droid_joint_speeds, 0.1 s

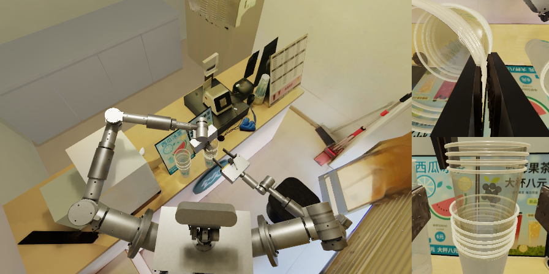R joints 104 -77 -124 -98 31 -7 3, 428 -71 258, 66 75 0, 75 -66 0, 78. L joints -12 77 -4 -84 -99 69 50, 451 13 289, 8 -7 -99, -69 72 -10, 3. Camera -117 7 1362, 51 1 -86, 5 -100 2

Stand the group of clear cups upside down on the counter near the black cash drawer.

[0.02, -0.03, 0.00, 0.02, 0.00, 0.02, 0.00, 0.00, -0.07, -0.04, -0.06, 0.00, -0.07, 0.09, 0.02, 0.99]
